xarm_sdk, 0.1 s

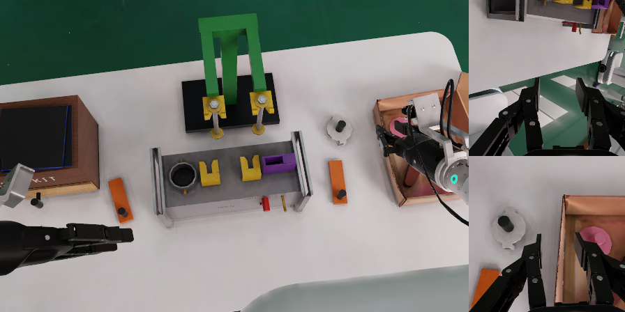R 612 -331 95, 66 10 -74, 16 -99 1, 37. L 384 197 277, 12 -69 -71, 13 -70 70, 43. Camera 253 27 980, 34 -3 -94, -8 -100 0
right.set_servo_cartesian([612.0, -330.6, 94.6, 179.4, -42.2, 9.7])
right.set_gripper_position(308)
left.set_servo_cartesian([384.0, 197.2, 277.3, 135.5, 0.3, 10.3])
left.set_gripper_position(351)

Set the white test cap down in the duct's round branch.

right.set_servo_cartesian([611.2, -287.7, 95.7, 179.7, -40.7, 16.3])
right.set_gripper_position(316)
left.set_servo_cartesian([385.1, 197.4, 278.7, 136.1, 0.1, 10.3])
left.set_gripper_position(358)
